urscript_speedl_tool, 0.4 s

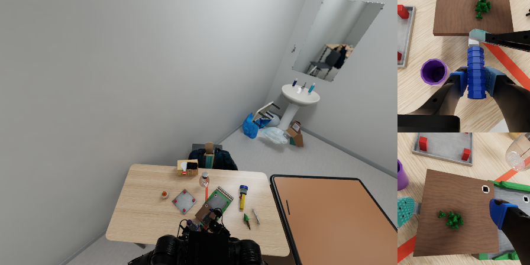R 70 1111 308, -45 61 65, 64 -28 71, 94. L 0 1128 236, 46 72 52, 74 1 -67, 20. Camera 1195, 2 72 70, 100 -2 0

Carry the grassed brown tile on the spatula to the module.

speedl(in_tool([-0.020, 0.001, 0.018, 0.00, 0.01, 0.00]), a=5) # right
rq_move(1) # right
speedl(in_tool([-0.006, 0.000, 0.010, 0.00, 0.00, 0.00]), a=5) # left
rq_move(255) # left
